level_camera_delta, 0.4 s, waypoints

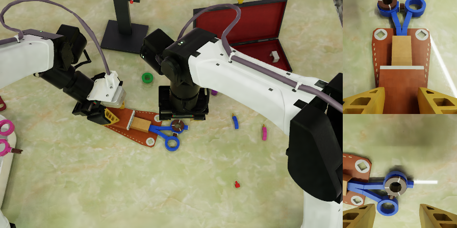R 46 637 290, 1 100 0, 100 -1 2, 44. L -107 661 310, 67 71 -21, -29 -2 -96, 33. Camera 707, 3 91 42, 100 -4 0

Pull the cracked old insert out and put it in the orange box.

R496522498500500499501 L517515495501500500499
